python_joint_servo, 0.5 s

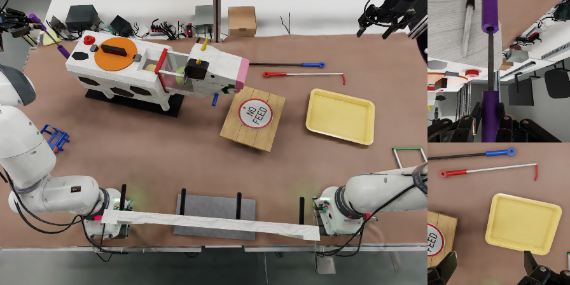R joints -2 -2 -2 -95 3 89 1, 533 -544 446, -8 5 -100, -7 -100 -4, 84. L joints 5 34 47 -77 -81 70 -64, 659 720 427, 39 -83 -41, 91 42 2, 22. Camera -85 10 1040, 35 2 -94, 0 -100 -2
right.servo_j([-0.027, -0.040, -0.043, -1.657, 0.059, 1.555, 0.024])
right.gripper.move(0.084)
left.servo_j([0.095, 0.588, 0.812, -1.339, -1.416, 1.225, -1.119])
left.gripper.move(0.022)

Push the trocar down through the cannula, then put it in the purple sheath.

left.servo_j([0.093, 0.604, 0.810, -1.357, -1.412, 1.237, -1.090])
left.gripper.move(0.000)
